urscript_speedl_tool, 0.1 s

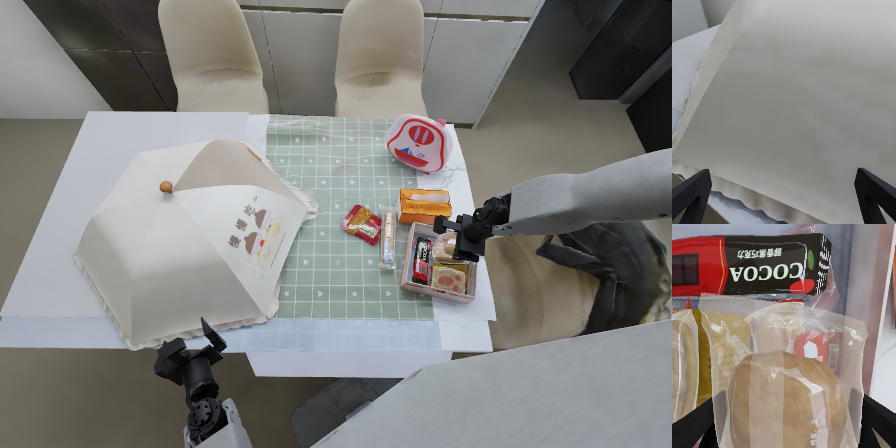R 340 870 347, -14 99 4, 25 0 97, 74. L -346 794 100, -52 34 78, 83 0 55, 89. Base. Head -32 64. Camera 964, 0 90 43, 100 0 0

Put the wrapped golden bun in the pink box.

speedl(in_tool([-0.003, 0.011, 0.040, 0.00, 0.00, 0.00]), a=5) # right
rq_move(161) # right
speedl(in_tool([0.000, 0.000, 0.000, 0.00, 0.00, 0.00]), a=5) # left
rq_move(3) # left
set_base([0.000, 0.000, 0.00])
set_head([0.00, 0.00])
